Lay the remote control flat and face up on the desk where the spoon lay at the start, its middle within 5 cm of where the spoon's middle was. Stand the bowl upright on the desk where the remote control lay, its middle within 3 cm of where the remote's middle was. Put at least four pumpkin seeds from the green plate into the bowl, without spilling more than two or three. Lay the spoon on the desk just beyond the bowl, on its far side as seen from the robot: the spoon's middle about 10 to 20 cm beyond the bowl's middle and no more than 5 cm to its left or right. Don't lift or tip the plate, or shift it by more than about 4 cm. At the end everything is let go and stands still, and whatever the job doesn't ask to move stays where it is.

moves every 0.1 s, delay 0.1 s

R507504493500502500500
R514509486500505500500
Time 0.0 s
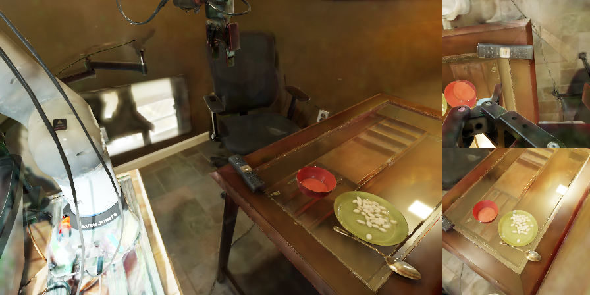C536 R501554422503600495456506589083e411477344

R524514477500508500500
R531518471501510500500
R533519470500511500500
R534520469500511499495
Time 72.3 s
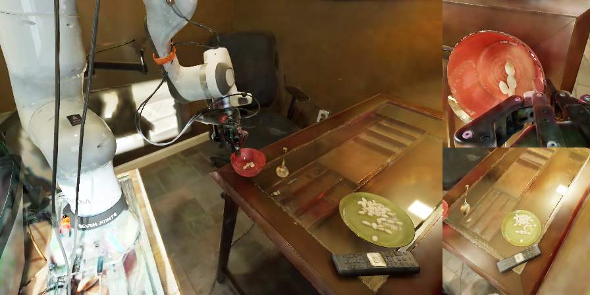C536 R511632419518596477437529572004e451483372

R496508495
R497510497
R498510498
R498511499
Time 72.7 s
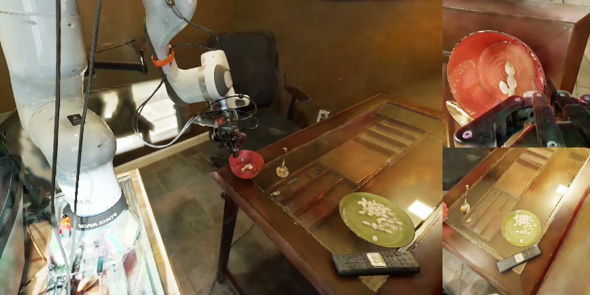C536 R510634418518595476438530572004e451484373

R499511499
R500511499
R501510499
R502507499
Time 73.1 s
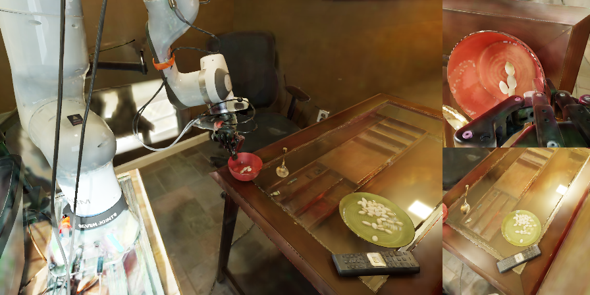C536 R509636418518595476438530572004e453484374

R502504500
R502502500
R503501500
R501501500
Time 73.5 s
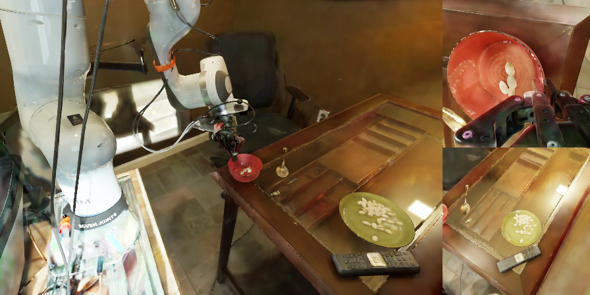C536 R509637418519595476438531572004e454485375

hold
R498501500
R497500500
R498500499
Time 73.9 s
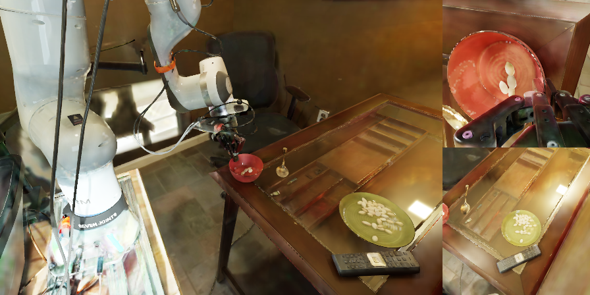C536 R510638418520595477438531572004e454485375

R498500499
R499500499
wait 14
R500500499500500500528
R500500499500500500528
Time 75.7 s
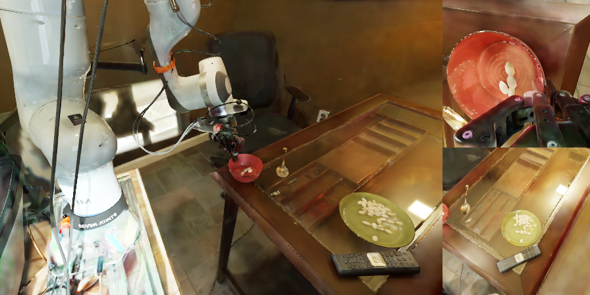C536 R509638418520595477438531572004e453485375

R500500500500500500527
R502498502501500500518
R503497503501500500510
R504497502
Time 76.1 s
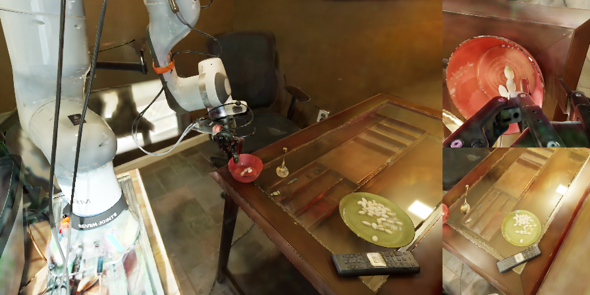C536 R508638417520595477438531572031e453485375

R503497502
R503498502
R502498502
R502499501
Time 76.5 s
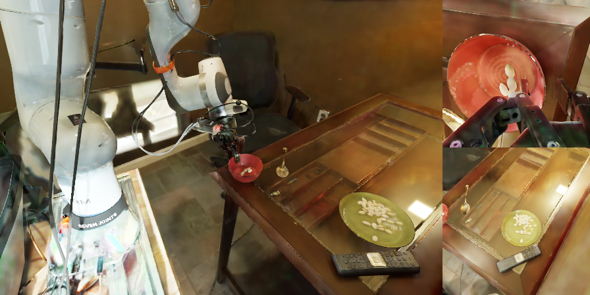C536 R509638417520595477438530572032e453485374

hold
hold
hold
R497493503
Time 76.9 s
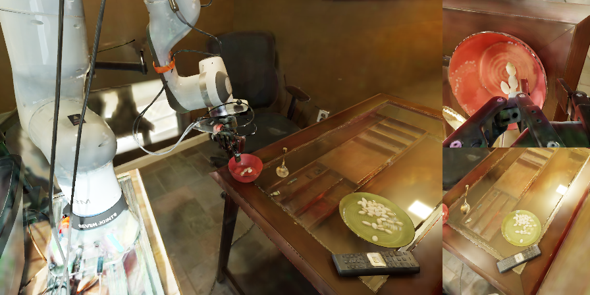C536 R510637417520595477438530573032e453485374

R495485505
R493470507
R491457506500499501500
R492445503502499503500
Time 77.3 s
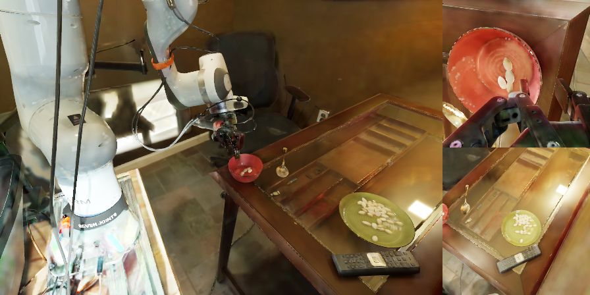C536 R509634420519596479438529573032e451483372

R493438499504499505500
R495433491508499508500
R496432485511499511500
R497436482511499512500
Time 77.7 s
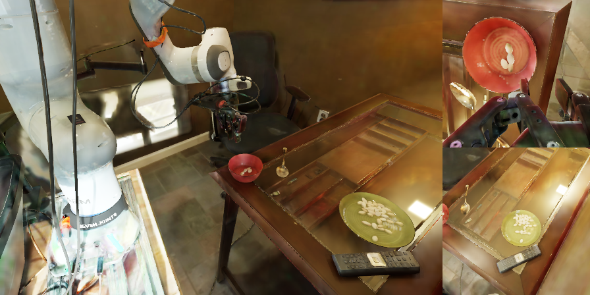C536 R509617423513598486437520575032e442479363

R497442481511499511500
R495455484509499509500
R495467488507499508500
R494482492504499506500
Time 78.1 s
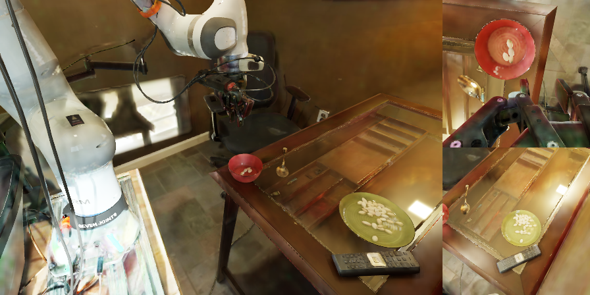C536 R511599420504600498435504576032e432476351

R494493494501499504500
R495499496
R495502497
R495502497
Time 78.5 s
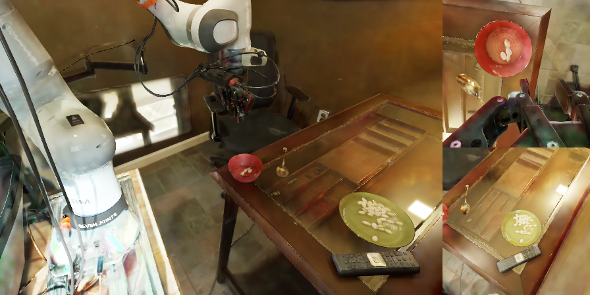C536 R510595419502600502434500575032e429476348

R495502497
R496502498
R498501499
hold
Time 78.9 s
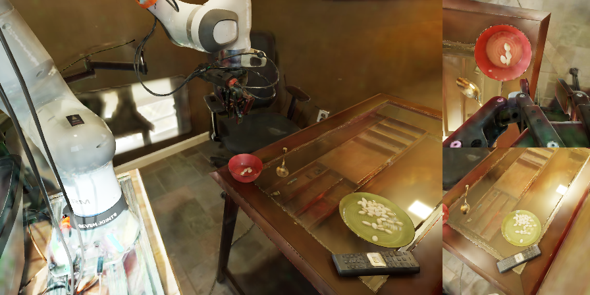C536 R509596418500600501434499575032e429476348

hold
hold
hold
hold
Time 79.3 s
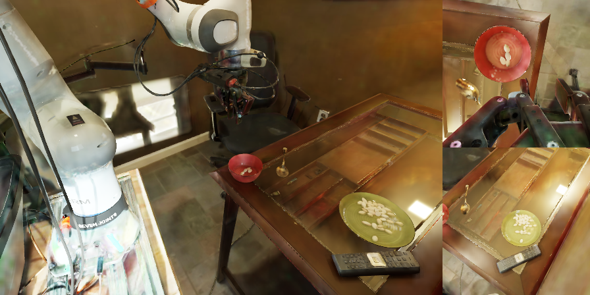C536 R509596418500600501434499575032e429476347

hold
hold
hold
hold
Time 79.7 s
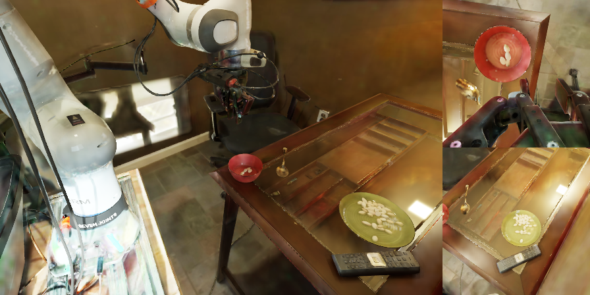C536 R509596418500600501434499575032e429476347

hold
hold
hold
hold
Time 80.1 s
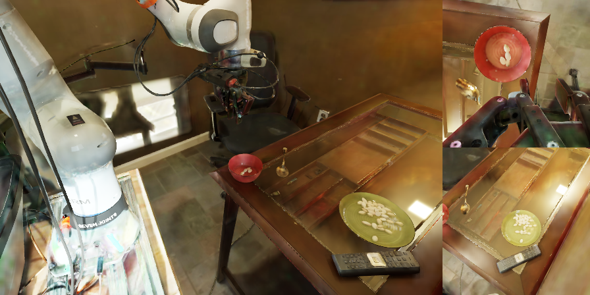C536 R509596418500600501434499575032e429476347

hold
hold
hold
hold
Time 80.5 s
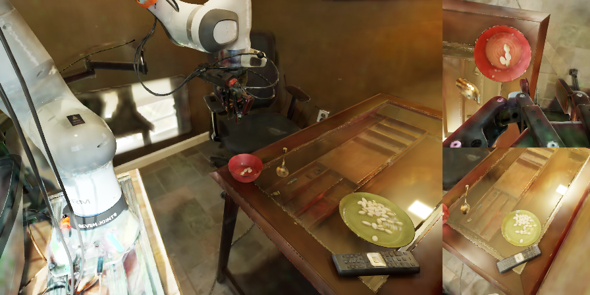C536 R509596418500600501434499575032e429476347

done
